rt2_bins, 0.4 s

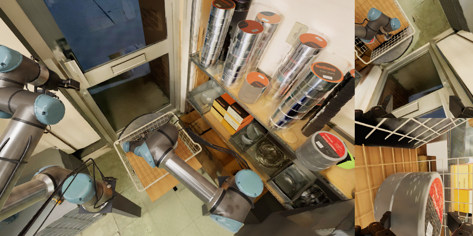R 453 63 -443, 33 -77 -55, 22 -50 84, 87. L 378 418 305, 46 1 -89, 1 100 2, 88. Camera -162 -43 889, 54 -2 -84, -3 -100 0

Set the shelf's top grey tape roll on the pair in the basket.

0 124 135 161 128 128 128 0 128 128 128 128 128 128 0
